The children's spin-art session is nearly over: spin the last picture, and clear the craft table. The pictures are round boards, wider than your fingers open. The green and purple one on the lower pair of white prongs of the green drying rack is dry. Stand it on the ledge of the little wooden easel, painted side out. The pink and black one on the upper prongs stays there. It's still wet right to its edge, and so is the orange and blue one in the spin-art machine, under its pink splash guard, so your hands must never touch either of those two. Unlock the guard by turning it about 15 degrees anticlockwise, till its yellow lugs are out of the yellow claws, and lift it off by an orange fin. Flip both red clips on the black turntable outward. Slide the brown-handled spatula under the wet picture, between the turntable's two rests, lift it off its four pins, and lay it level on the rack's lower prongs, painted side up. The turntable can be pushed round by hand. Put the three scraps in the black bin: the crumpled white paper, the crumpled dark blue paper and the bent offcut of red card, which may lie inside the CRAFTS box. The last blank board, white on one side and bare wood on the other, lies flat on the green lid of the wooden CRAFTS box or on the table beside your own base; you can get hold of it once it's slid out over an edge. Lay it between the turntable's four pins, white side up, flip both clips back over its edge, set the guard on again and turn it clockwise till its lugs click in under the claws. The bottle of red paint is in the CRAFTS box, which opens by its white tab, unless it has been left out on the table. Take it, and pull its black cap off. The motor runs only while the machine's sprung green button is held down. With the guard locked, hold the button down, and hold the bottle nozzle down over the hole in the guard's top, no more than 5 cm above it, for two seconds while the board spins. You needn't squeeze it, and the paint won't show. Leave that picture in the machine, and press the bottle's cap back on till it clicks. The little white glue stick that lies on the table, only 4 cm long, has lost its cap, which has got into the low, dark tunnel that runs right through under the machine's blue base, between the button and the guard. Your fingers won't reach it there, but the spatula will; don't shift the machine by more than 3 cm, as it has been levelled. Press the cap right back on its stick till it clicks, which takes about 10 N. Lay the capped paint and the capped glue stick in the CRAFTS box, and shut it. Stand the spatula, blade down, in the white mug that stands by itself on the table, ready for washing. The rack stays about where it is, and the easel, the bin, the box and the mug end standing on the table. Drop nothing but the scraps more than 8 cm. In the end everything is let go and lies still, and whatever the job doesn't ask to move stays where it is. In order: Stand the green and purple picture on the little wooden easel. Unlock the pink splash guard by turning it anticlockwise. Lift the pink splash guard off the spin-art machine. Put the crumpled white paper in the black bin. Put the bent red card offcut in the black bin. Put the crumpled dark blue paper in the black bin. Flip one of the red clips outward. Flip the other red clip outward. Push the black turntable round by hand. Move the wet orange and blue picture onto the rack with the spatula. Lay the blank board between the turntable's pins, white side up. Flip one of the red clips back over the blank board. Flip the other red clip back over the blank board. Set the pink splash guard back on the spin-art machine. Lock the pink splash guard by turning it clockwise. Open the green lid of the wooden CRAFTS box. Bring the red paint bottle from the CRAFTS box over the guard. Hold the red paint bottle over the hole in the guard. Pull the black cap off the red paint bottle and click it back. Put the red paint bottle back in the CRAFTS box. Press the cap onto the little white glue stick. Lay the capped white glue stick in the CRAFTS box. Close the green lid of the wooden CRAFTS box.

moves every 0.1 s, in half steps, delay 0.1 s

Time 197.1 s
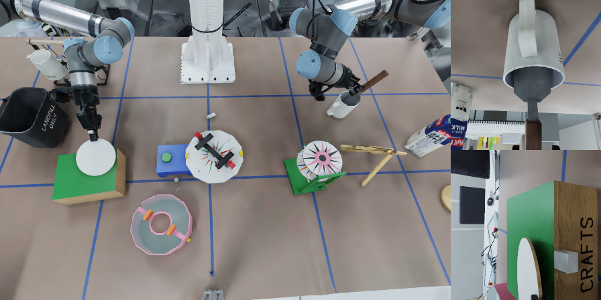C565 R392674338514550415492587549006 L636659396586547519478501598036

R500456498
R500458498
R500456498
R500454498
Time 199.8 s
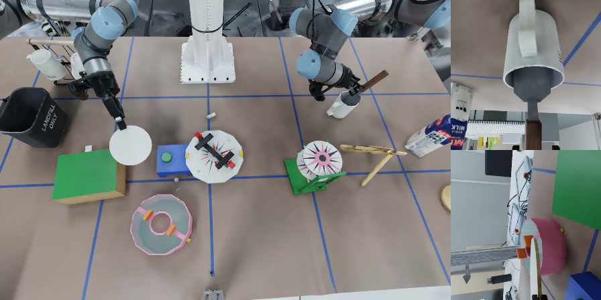C565 R431655342546534418487594531004 L636659396586547519478501598036

R700426552465464480496
R703410560461466478496
R697400564459468476496
R675400563461474478496
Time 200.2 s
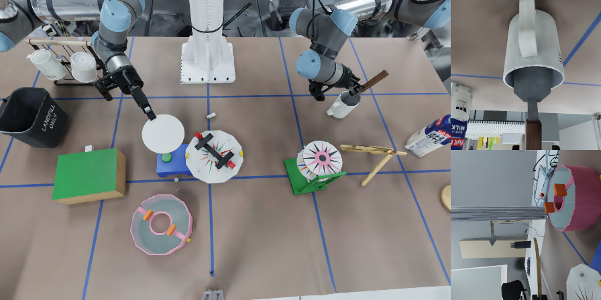C565 R452648347558520421491598518004 L636659396586547519478501598036

R644408555467480480496
R604428543475486485496
R567452529485492489496
R537470518490496494496
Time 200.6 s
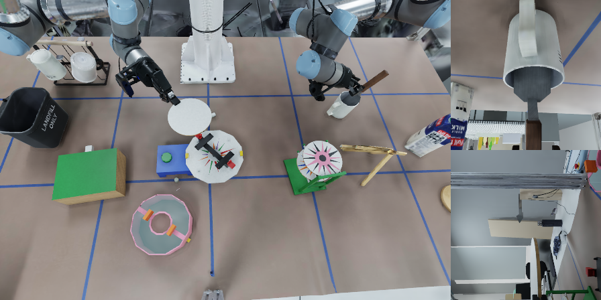C565 R470637353567504425498600503004 L636659396586547519478501598036

R519484511496498496496
R510492506
R506496504
R502498502
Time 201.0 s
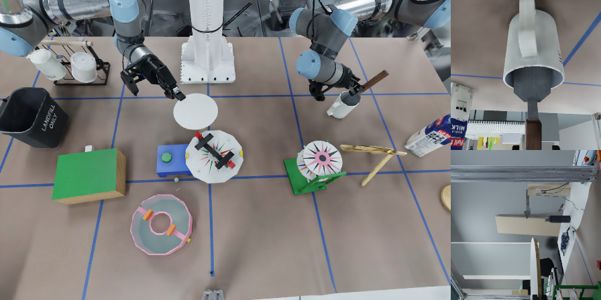C565 R473635355568500426500600500004 L636659396586547519478501598036

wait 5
L500498498502504498500
L498494492504512494500
L493488482509524488500
L484480467513538483500
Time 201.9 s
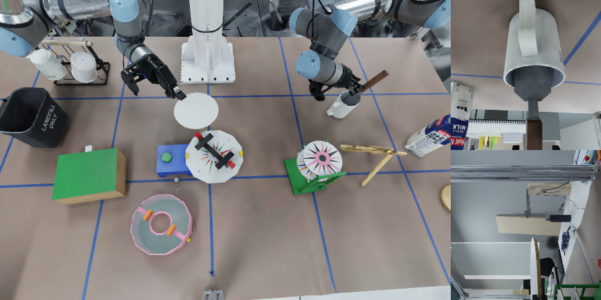C565 R474634355568500426500600500004 L636658395587546517481500598036

L470472453519554477500
L455464438526568469500
L432458425530582463500
L406454413534592458500
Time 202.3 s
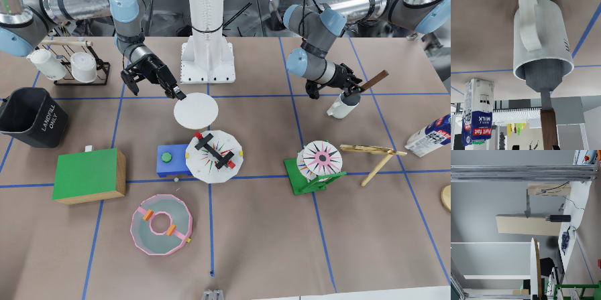C565 R473634355568500426500600500004 L633655390593537502500494600036

L374452408536600454500
L344454406538606450500
L312458411539610448500
L286464420539612446500
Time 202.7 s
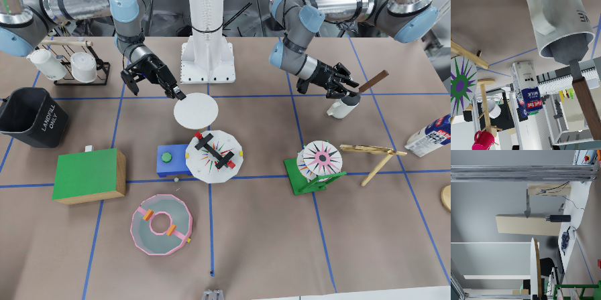C565 R473634355568500426500600500004 L620649380592521469536476590036

L267470435537612448500
L254478454532608450500
L253486474528602453500
L264490491524592457500
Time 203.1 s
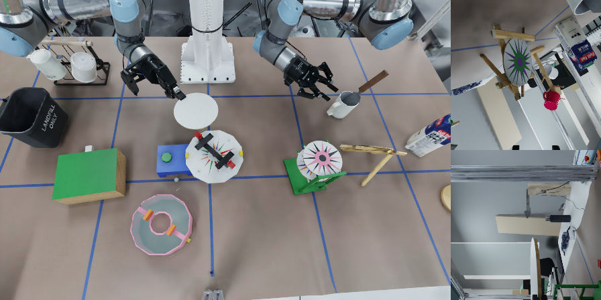C565 R473634355568500426500600500004 L594645371573511432564453561036

L288494504520580463500
L321498511515566471500
L367500514511548479500
L413502512507530486500
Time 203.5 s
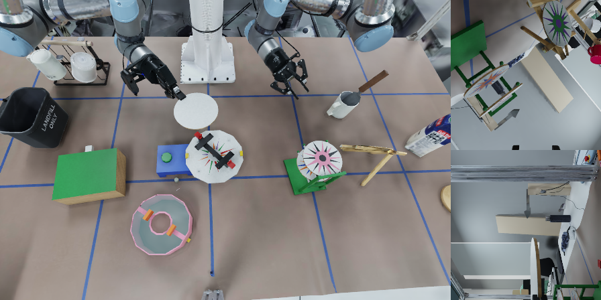C565 R473634355568500426500600500004 L569644370546508412571438532036

L449502510504518492500
L474502505502508496500
L488500503
L494500502
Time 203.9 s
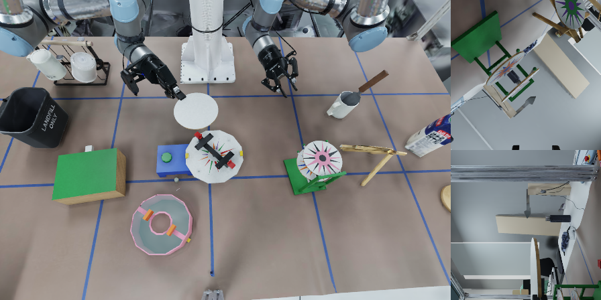C565 R473634355568500426500600500004 L561644371538508408571434523036

hold
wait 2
L496498496500502498500
L487492487498508494500
L469482472497518488500
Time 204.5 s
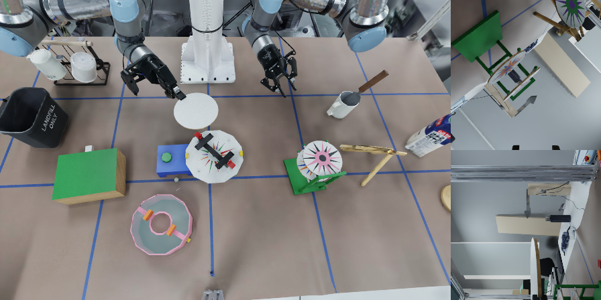C565 R473634355568500426500600500004 L560644371537508407571433523036

L448470455495530480500
L425458440491540472500
L401448431490550463500
L381444428488560455500
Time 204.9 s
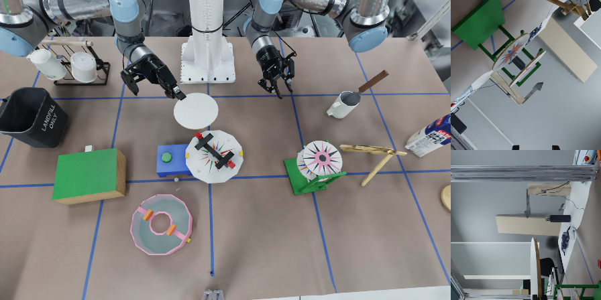C565 R473634355568500426500600500004 L554641367527504404568429516036

L361442433486568449500
L347446441485572443500
L338454454483576439500
L335464470481578437500
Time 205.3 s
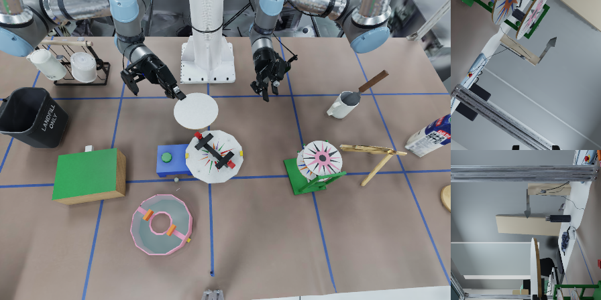C565 R473634355568500426500600500004 L538635359500496400555417504036

L338474486481578437500
L346486503481578437500
L357498515481574439500
L373506526483568443500
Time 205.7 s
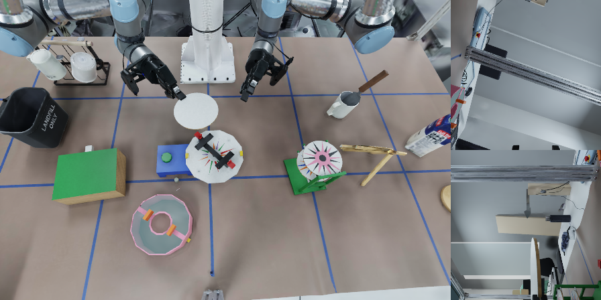C565 R473634355568500426500600500004 L518631356467493406531405496036

L390514533484562449500
L412516534486554457500
L432516533490544465500
L453514526491532476500
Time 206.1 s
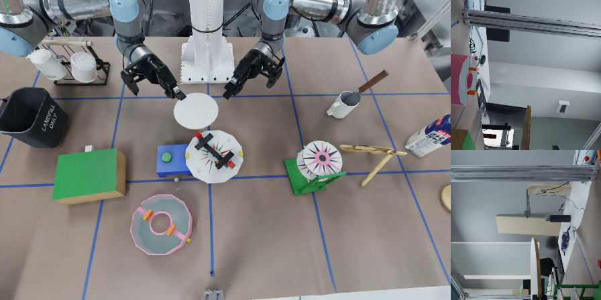C565 R473634355568500426500600500004 L504632360442497419509400498036

L471508517495520484500
L486504509496512492500
L494502504498506496500
hold
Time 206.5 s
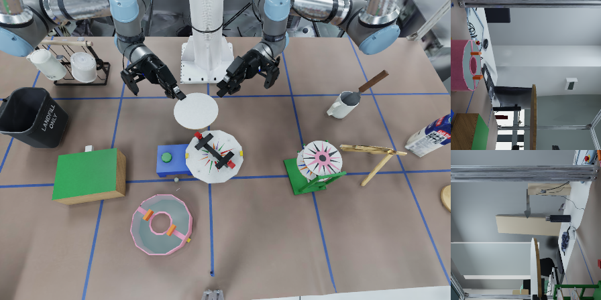C565 R473634355568500426500600500004 L499633362433500426501400500036

hold
hold
hold
hold
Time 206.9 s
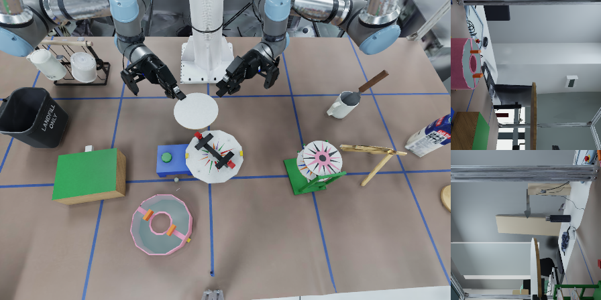C565 R473634355568500426500600500004 L499633362432500426500400500036

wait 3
L494500492500500500490
L489498485500500500490
L483498479500500500490
L479498477
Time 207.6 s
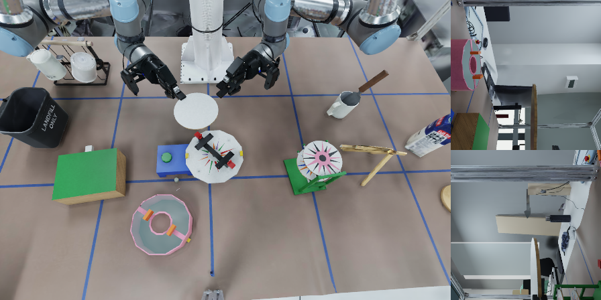C565 R473634355568500426500600500004 L499634361433500426500400500030

L477498477
L479498479
L483498483
L483498485
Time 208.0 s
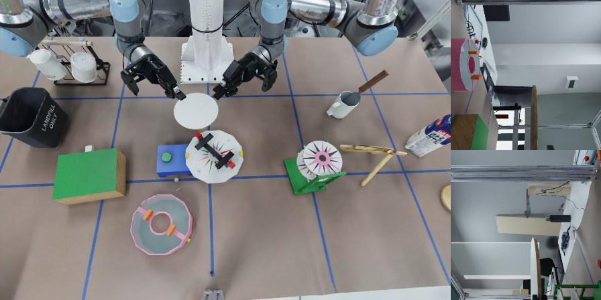C565 R473634355568500426500600500004 L497633359433500426500400500026

L485498487
L485498487
L487500487
L487500487
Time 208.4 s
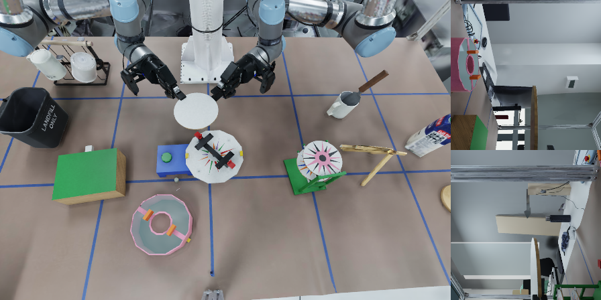C565 R473634355568500426500600500004 L495633357433500426500400500026

L488500489
L490500492
L490498494
L490498494
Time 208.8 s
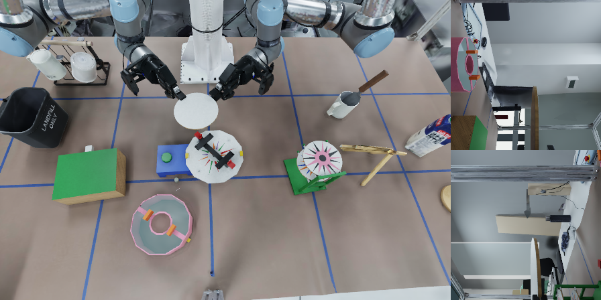C565 R473634355568500426500600500004 L494633356433500426500400500026

L490498494
L492498494
L492500494
L492500494
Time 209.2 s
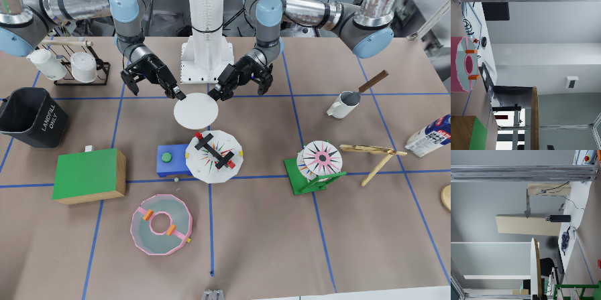C565 R473634355568500426500600500004 L493633355433500426500400500026

L492500494
L492500494
L492498496
L492498496
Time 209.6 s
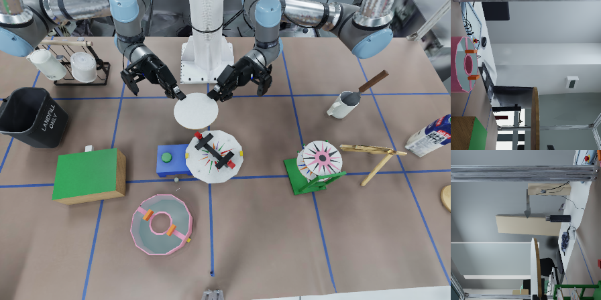C565 R473634355568500426500600500004 L493633354433500426500400500026

L492498496
L492498494
L492500496
L494500498
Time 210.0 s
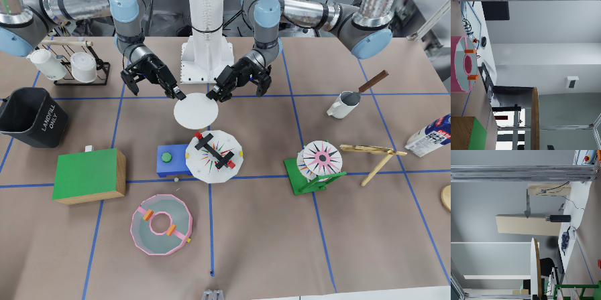C565 R473634355568500426500600500004 L492633353433500426500400500026

L496500498500500500474
L496500500500500500474
L498498500500500500474
hold
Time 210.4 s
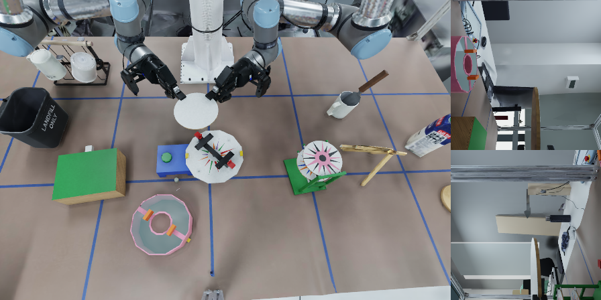C565 R473634355568500426500600500004 L492633353433500426500400500021

L498498500500500500484
L500500500500500500495
L500500500500500500495
L500500500500500500495
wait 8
R500500500500500500520
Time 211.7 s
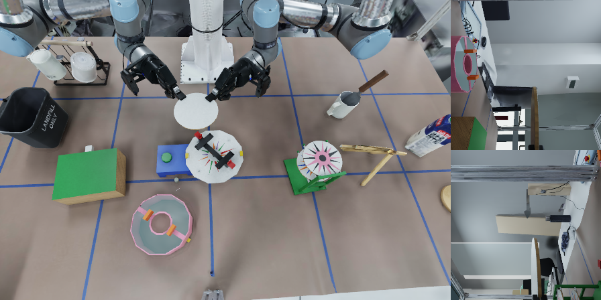C565 R473634355568500426500600500004 L491633353433500426500400500005

R500500500500500500520
R500500500500500500520
R500500500500500500520
R500500500500500500516
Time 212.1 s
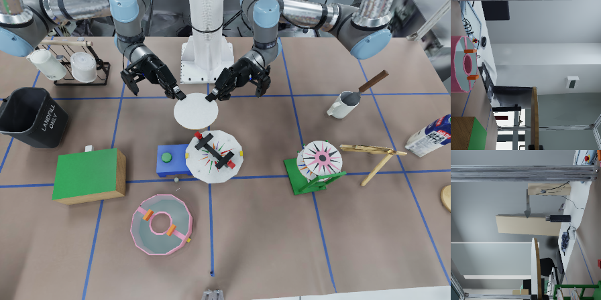C565 R473634355568500426500600500023 L491633353433500426500400500005

hold
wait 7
R492500510
R485500517
R477500527
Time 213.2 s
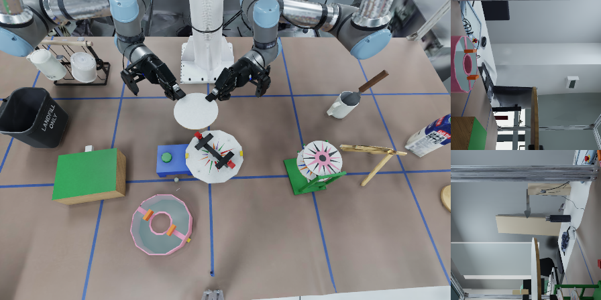C565 R473634355568500426500600500024 L491633353433500426500400500005

R470498533
R468498535
R468498535
R470500533
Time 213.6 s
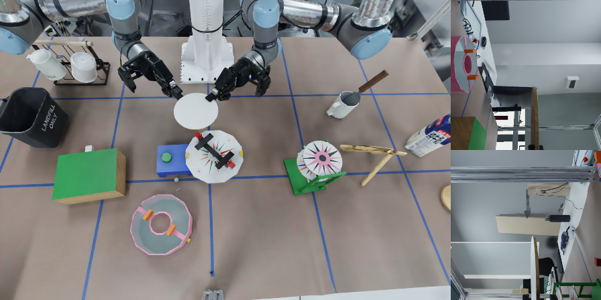C565 R470634359568500426500600500024 L491633353433500426500400500005

R477500525
R479500523
R479500521
R481498521
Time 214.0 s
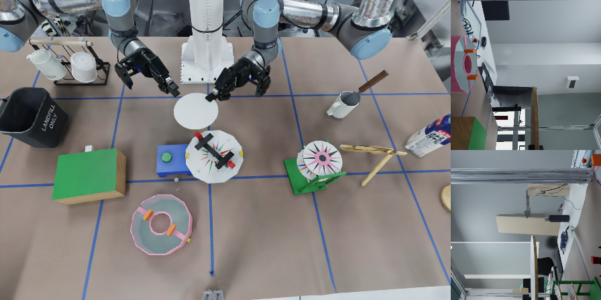C565 R467634362568500426500600500024 L491633353433500426500400500005

R481498521
R481498519
R483498517
R485500515
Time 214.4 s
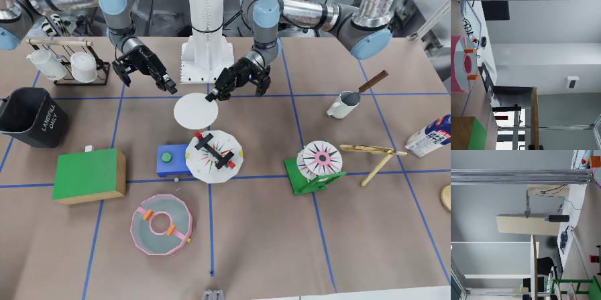C565 R465634364568500426500600500024 L491633353433500426500400500005

R485500515
R487500513
R489498512
R489498512
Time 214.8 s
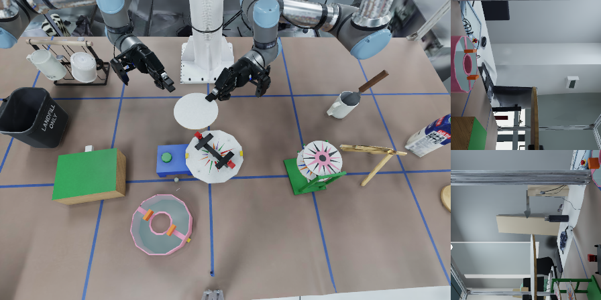C565 R463634366568500426500600500024 L491633353433500426500400500005

R492498510
R492500510
R492500508
R492500508
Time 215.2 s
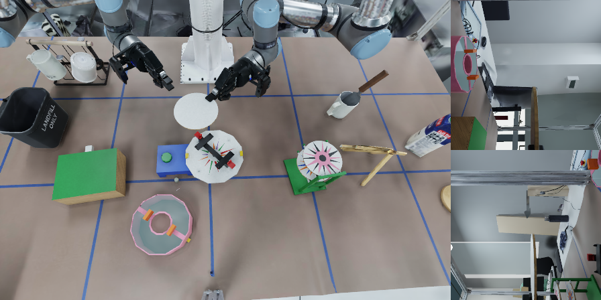C565 R462634367568500426500600500024 L491633353433500426500400500005

R494498506
R494498506
R494498506
R494500506
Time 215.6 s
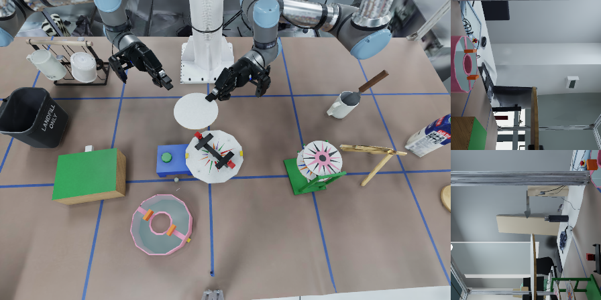C565 R461634368568500426500600500024 L491633353433500426500400500005

R494500508
R494500508
R494500508
R494498506
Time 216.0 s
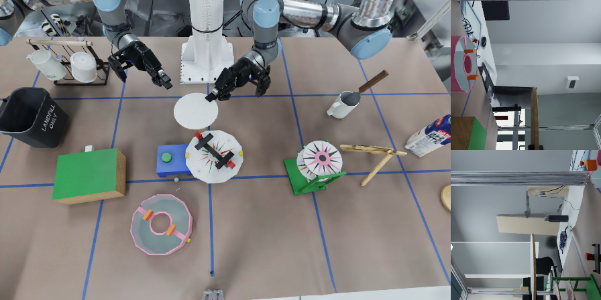C565 R461634369568500426500600500024 L491633353433500426500400500005

R494498504
R496498504
hold
hold
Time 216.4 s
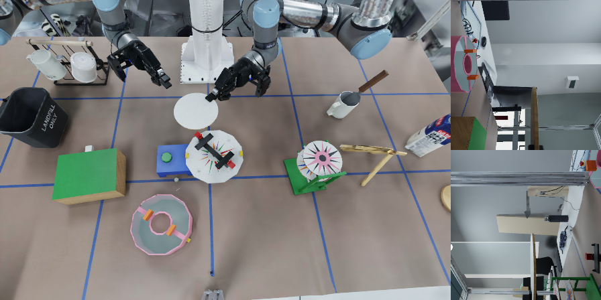C565 R460634369568500426500600500024 L491633353433500426500400500005

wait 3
R498498494500502498500
R493490478502508492500
R484478453505518480500
R474462425508530466500
R459448396510542452500
